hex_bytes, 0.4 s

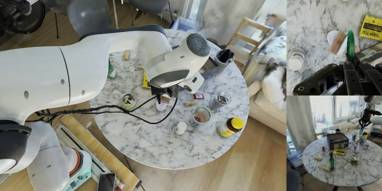R 104 639 364, -10 98 19, -10 -20 97, 8. Camera 933, 0 89 45, 100 0 0

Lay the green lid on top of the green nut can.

CA4982AA26A586F651FF2
